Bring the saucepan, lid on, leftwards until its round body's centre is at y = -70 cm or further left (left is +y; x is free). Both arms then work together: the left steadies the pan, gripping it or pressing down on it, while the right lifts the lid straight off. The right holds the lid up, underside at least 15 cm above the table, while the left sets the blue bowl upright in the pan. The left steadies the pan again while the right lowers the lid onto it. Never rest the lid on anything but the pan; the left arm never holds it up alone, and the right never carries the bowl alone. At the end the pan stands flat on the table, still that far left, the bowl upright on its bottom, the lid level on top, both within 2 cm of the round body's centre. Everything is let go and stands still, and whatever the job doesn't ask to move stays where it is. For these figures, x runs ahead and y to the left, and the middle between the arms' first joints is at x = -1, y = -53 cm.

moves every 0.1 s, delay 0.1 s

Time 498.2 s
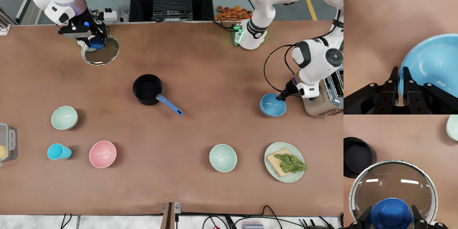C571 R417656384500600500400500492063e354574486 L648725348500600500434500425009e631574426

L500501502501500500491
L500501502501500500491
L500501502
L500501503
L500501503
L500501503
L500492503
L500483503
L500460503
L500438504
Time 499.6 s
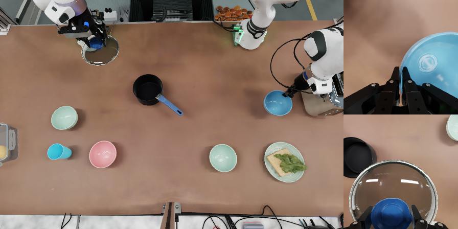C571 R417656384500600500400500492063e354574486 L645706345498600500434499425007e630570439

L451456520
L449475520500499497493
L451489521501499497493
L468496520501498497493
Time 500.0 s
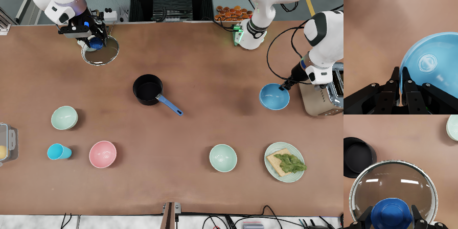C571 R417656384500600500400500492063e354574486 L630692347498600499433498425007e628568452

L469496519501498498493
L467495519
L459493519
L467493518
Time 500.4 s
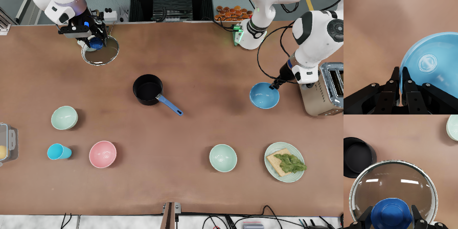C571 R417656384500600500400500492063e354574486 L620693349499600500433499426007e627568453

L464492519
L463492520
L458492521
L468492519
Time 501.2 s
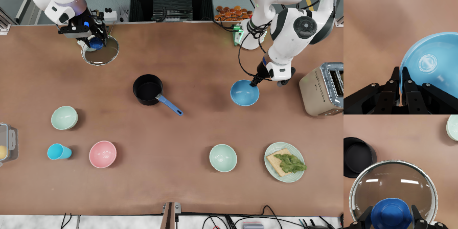C571 R417656384500600500400500492063e354574486 L596694353499600501433500426007e624568453

L467491514
L465490512
L459490511
L468491509
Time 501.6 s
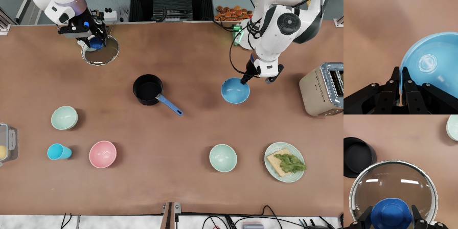C571 R417656384500600500400500492063e354574486 L585693356499600500433500426007e623568454

L466493509
L463495509
L457496509501497499493
L465498507502498499493
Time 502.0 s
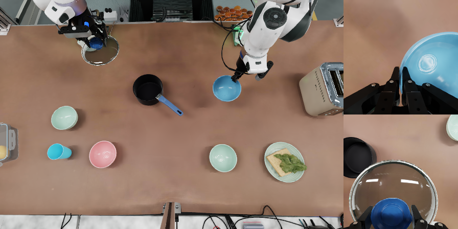C571 R417656384500600500400500492063e354574486 L575692358499600498433498426007e621568454

L463498507502498499493
L462499506502497499493
L457498507502497499493
L467498506501497499493
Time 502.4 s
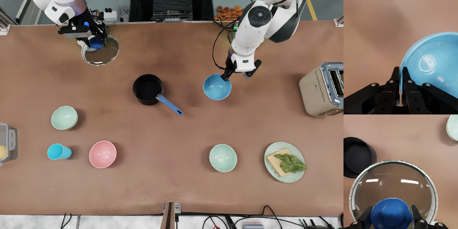C571 R417656384500600500400500492063e354574486 L561692361499600499433498426007e619569451

L465498507501498498493
L464498506501497498493
L458497507501498498493
L469497505501498497493
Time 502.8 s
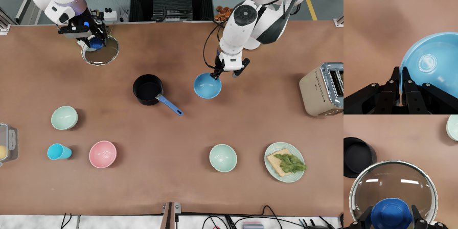C571 R417656384500600500400500492063e354574486 L551692363497600500433498426007e617569447

L468498504500498497493
L467498503500498496493
L462498503499498496493
L471498501499498495493
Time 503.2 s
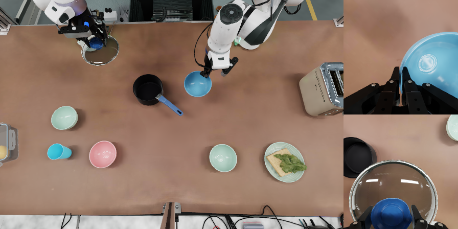C571 R417656384500600500400500492063e354574486 L540691365496600501434498425007e614570443

L469499501499499496493
L467499501499499496493
L461499502499498496493
L471499501499498495493
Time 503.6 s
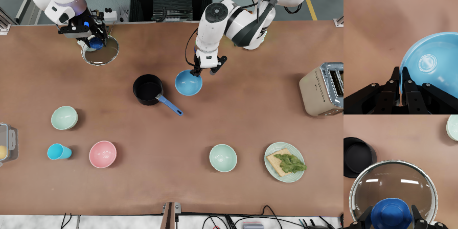C571 R417656384500600500400500492063e354574486 L528691367496600501433498425007e611572438

L468499501498498495493
L466499500498499495493
L460498501498499496493
L470498500498499496493
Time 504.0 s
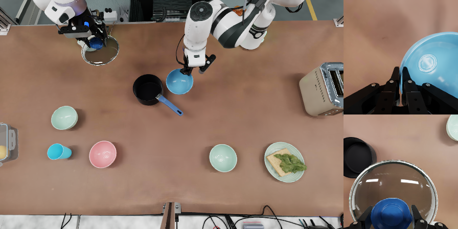C571 R417656384500600500400500492063e354574486 L517691369496600502434499425007e607574433

L468499499498498496493
L466499499497498495493
L460499500497498495493
L469499500497498495493
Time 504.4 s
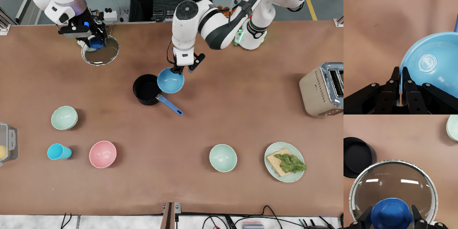C571 R417656384500600500400500492063e354574486 L506691371496600502433499425007e602577428

L466499500497498496493
L465499498497498496493
L459498499497498496493
L469499498497498496493
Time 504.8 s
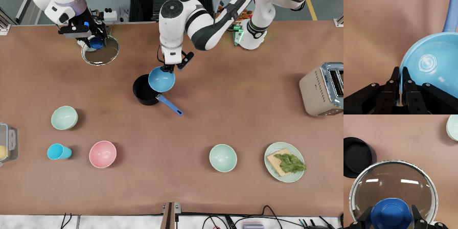C571 R417656384500600500400500492063e354574486 L495691373496600503434500425007e597581423

L466502498497499496493
L464504497496498496493
L462504497496498495493
L468504496495498495493
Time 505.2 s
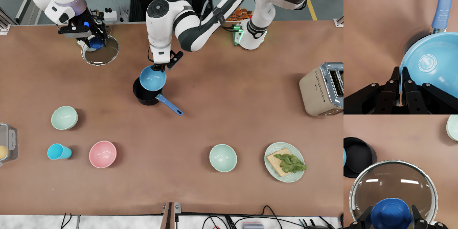C571 R417656384500600500400500492063e354574486 L483692375496600504433501425007e590587419

L476510495495498496493
L485515493495498496493
L491517492495498496493
L494515492495498496493
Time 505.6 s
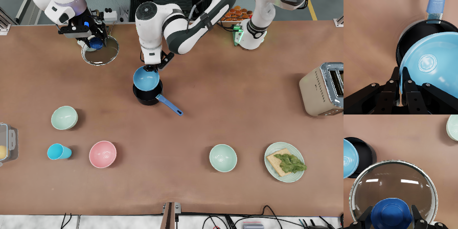C571 R417656384500600500400500492063e354574486 L476696376497600505433502426007e584592416

L494512492494498497493
L493509492494498497493
L493507493494498497493
L494506493494498497493
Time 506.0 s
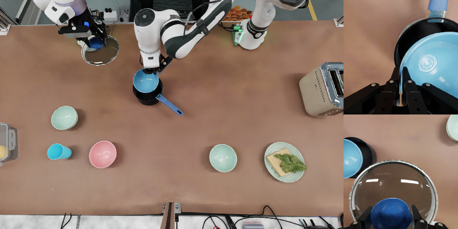C571 R417656384500600500400500492063e354574486 L475700376498600506433503425007e582595415

L494507493493498497493
L495506493493498497493
L495504492493498498493
L496501492494499498493
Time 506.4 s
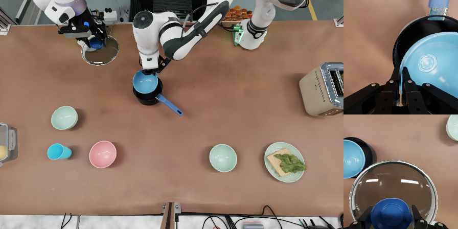C571 R417656384500600500400500492063e354574486 L474702376498600506434503425007e581596414

L498499492494499498493
L498498492494499498493
L499498492494499497493
L499499492494499497493
L499499493494499497493
L500499493494499497493
L500499493494499497493
L500499493494499497493
L500499493494499497493
L500499493494499497493
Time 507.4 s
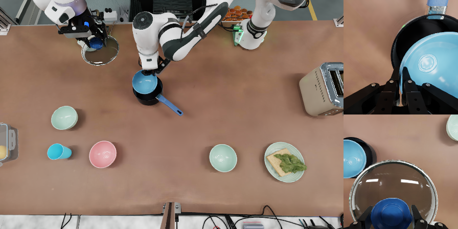C571 R417656384500600500400500492063e354574486 L473702376498600505434502425007e580597414

L499498495495499498493
L499498498496499498493
hold
L502499498
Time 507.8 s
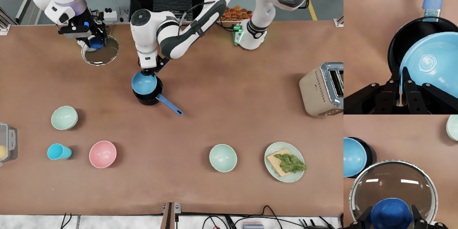C571 R417656384500600500400500492063e354574486 L473702375499600501434500425007e580597415

L503500498
L503500498
L503500499
L503499499
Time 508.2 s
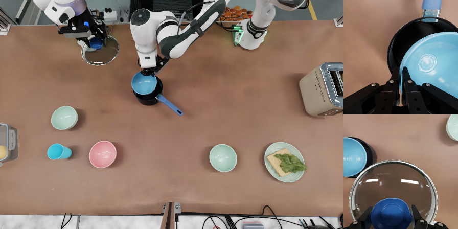C571 R417656384500600500400500492063e354574486 L473702375499600500434500425007e579597415

L503499499
L503499499
L503499499
L503499499
L502499499
L502499500
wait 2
